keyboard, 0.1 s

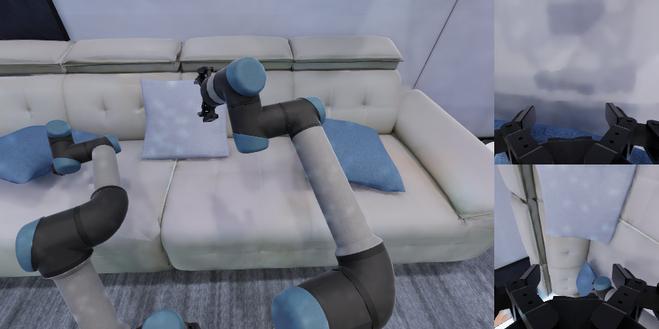R -144 358 671, -51 53 68, 9 82 -57, 85. L -811 768 804, -41 88 23, -28 12 -95, 84. Camera 850, 0 69 73, 100 0 0

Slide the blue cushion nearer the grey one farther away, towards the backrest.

L> a6 w1
